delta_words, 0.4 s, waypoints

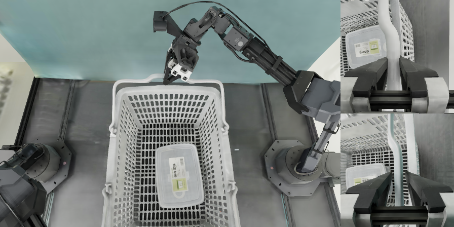R -2 529 342, -53 78 -33, 1 39 92, 16. L 14 552 -105, 47 81 34, -3 40 -92, 10. Camera 840, 2 92 40, 100 -2 0

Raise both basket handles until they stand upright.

R down 10 near 6 ccw 1 tipright 1 close 1 L right 2 up 24 away 7 tipnear 1 tipright 2 close 6
